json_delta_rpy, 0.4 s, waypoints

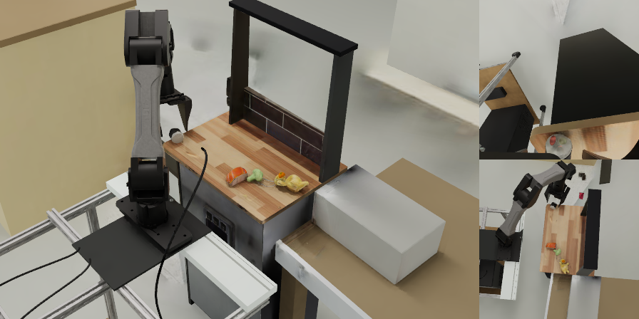R 236 242 32, -11 -24 -96, 96 -29 -3, 66. Camera -484 -834 927, 52 59 -61, 75 -66 0

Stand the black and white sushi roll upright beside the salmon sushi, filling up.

{"arm": {"position": {"x": 1.4, "y": -5.6, "z": -13.0}, "rotation": {"roll": -0.9, "pitch": -1.4, "yaw": -0.1}, "grip": 0.68}}
